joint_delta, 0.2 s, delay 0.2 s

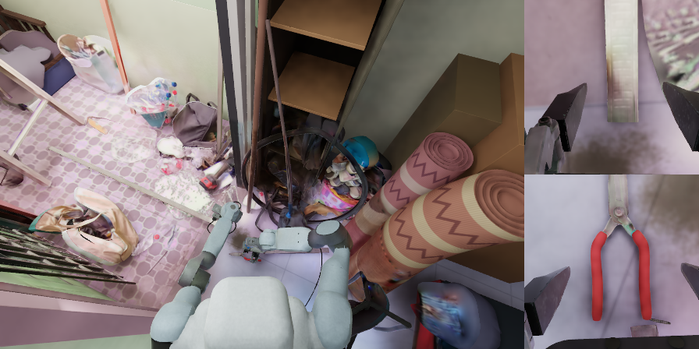R joints 2 71 -95 75 55 -25 -10, 375 13 56, 3 31 -95, 100 -6 1, 93. L joints 31 -87 -3 -46 -90 4 -73, 541 173 57, 11 22 -97, 89 -45 -1, 63. Camera 26 -12 1563, 49 -3 -87, -2 -100 2

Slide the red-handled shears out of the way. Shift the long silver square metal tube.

R500509492492504506500499 L480506537525464483503499
